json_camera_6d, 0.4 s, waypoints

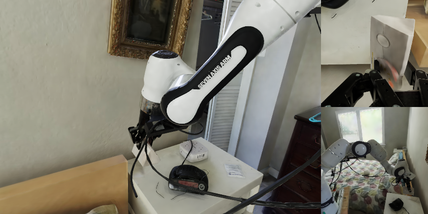R -59 136 688, -21 80 57, -85 14 -51, 42. Camera 492, 3 -94 -33
{"arm": {"position": [-0.059, 0.136, 0.688], "rotation": [0.481, 0.590, -0.648, -0.851, 0.138, -0.506], "gripper": 0.042}}

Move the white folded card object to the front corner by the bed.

{"arm": {"position": [0.007, 0.182, 0.592], "rotation": [0.827, 0.452, -0.334, -0.486, 0.277, -0.829], "gripper": 0.002}}
